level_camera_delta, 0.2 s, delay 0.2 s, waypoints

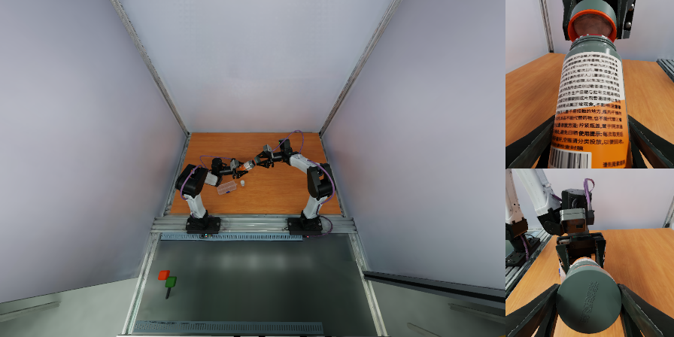R 31 763 502, -97 21 -8, -7 7 100, 50. L -50 828 485, 97 10 22, 22 -2 -98, 53. Camera 967, 0 86 50, 100 0 0

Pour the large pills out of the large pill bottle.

R509493499500500500458 L500499498501500500459
